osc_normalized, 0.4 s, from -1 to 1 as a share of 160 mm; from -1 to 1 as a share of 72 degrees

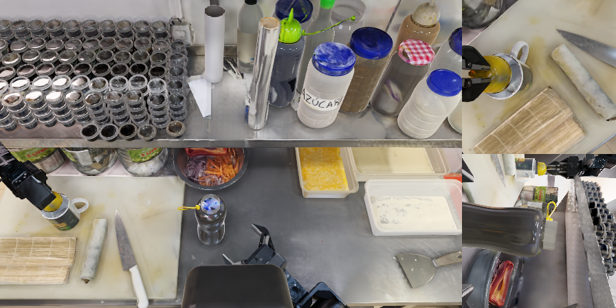R 342 -8 121, 71 71 0, 71 -70 9, 107. L 438 518 191, 6 -1 -100, -76 64 -5, 10. Camera -3 4 1053, 56 0 -83, 0 -100 0

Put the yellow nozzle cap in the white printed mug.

[0.028, -0.473, 0.476, -0.242, -0.217, 0.009, -1.00, 0.009, 0.000, -0.393, 0.000, 0.000, 0.000, 1.00]
